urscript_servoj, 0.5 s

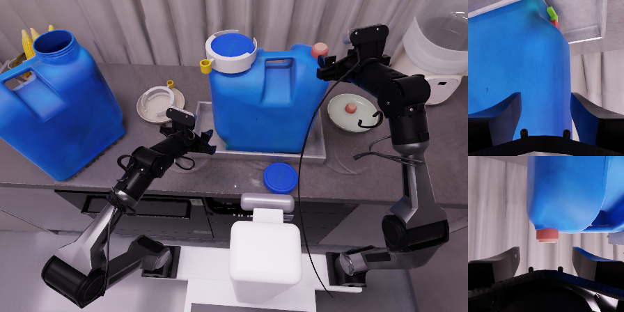R joints 16 85 -115 3 57 -2, 391 -177 431, 89 27 -37, -29 96 -1, 71. L joints -24 60 -56 -2 32 2, 301 164 243, 79 -36 -50, 41 91 0, 53. Camera -155 43 857, 52 3 -85, 4 -100 -1
servoj([0.2779, 1.4788, -2.0129, 0.0472, 0.9913, -0.0364]) # right
rq_move(43) # right
servoj([-0.4122, 1.0505, -0.9809, -0.0373, 0.5515, 0.0353]) # left
rq_move(96) # left

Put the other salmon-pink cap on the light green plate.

servoj([0.2762, 1.4935, -2.0294, 0.0683, 0.9686, -0.0334]) # right
rq_move(41) # right
